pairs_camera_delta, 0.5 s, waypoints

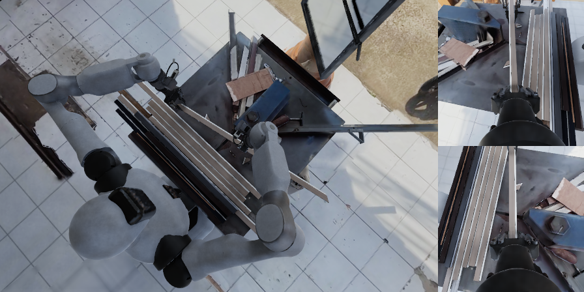R 103 -9 1176, -18 8 98, 55 -82 16, 28. L -172 -185 1212, 33 40 86, -54 82 -17, 28. Camera 1219, 0 -20 -98

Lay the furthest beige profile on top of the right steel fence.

R: position x=+189 y=+43 z=-12 rotation rx=-8.9 ry=+14.2 rz=-17.5 grip=-28 | L: position x=+156 y=+115 z=-29 rotation rx=-3.5 ry=+5.0 rz=-15.7 grip=-28
